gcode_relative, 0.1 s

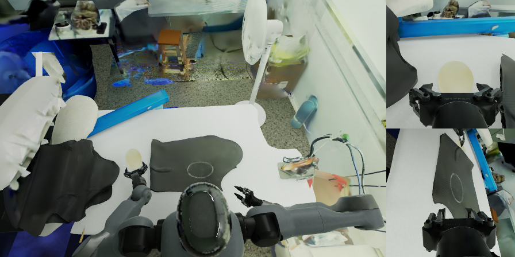R 246 -229 111, 65 57 -51, 63 -2 78, 44. L 490 369 26, 82 28 -50, 32 -95 0, 101. Camera -104 29 1412, 51 -3 -86, -8 -100 -1

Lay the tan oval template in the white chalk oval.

T1 G91 G1 X0.0 Y0.0 Z0.0 A0.0 B0.0 C0.0 S44.2
T2 G91 G1 X4.9 Y0.5 Z-2.7 A0.0 B-0.5 C-0.4 S101.8
